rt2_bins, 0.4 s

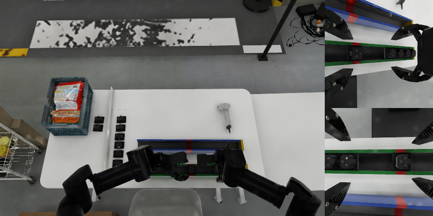R 352 -264 62, 0 0 -100, 100 -3 0, 94. L 355 -111 79, -2 -62 -79, -100 3 0, 71. Camera 70 6 1362, 45 0 -90, -4 -100 -1

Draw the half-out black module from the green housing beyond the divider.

0 128 119 122 128 128 128 0 128 118 128 128 128 128 59
